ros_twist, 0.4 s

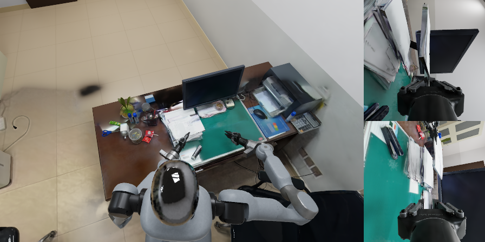R 527 -304 171, 63 66 -40, 40 17 90, 22. L 510 -43 173, 88 -48 -3, 4 2 100, 6. Camera -110 -22 1357, 52 2 -86, 5 -100 0

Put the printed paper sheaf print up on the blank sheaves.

right_twist: {linear: {x: 0.000, y: 0.000, z: 0.000}, angular: {x: 0.00, y: 0.00, z: 0.00}}
right_gripper: {position: 0.022}
left_twist: {linear: {x: 0.096, y: 0.001, z: -0.060}, angular: {x: -0.04, y: 0.05, z: -0.01}}
left_gripper: {position: 0.000}
